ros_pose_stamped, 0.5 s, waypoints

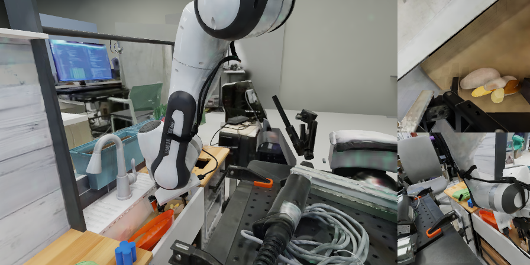R 588 -238 26, -3 -29 -96, 55 80 -26, 78. Camera 213 352 518, 41 -87 -29, -90 -43 0
pose: {position: {x: 0.5876, y: -0.2380, z: 0.0256}, orientation: {x: 0.285, y: 0.947, z: -0.145, w: 0.027}}
gripper: {position: 0.0775}

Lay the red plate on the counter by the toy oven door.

pose: {position: {x: 0.5890, y: -0.2375, z: 0.0419}, orientation: {x: 0.286, y: 0.947, z: -0.144, w: 0.028}}
gripper: {position: 0.0769}
